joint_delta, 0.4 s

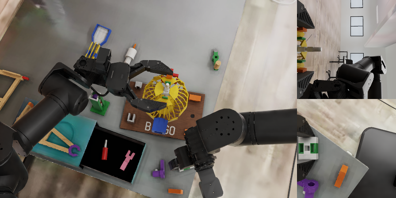R joints -99 -36 124 -118 19 -20 62, 291 -74 10, 0 1 -100, -28 96 1, 48. L joints -67 35 -87 -66 74 -21 -70, 461 -22 216, -22 -98 0, -98 22 -1, 88. Camera 154 42 1013, 33 0 -94, -1 -100 0

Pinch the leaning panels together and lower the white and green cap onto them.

R500500500500500500500455 L500509501495502500500484
